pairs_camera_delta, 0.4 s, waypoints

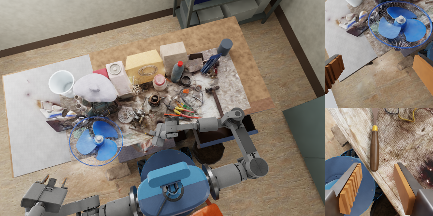R -52 175 1281, -36 12 93, 29 -93 23, 31. L -478 322 878, -13 -33 94, 92 31 23, 68. Camera 1348, 0 -24 -97

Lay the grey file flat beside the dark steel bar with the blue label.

R: position x=-23 y=+8 z=+41 rotation rx=-0.3 ry=+0.3 rz=+2.0 grip=-1 | L: position x=+0 y=+0 z=+0
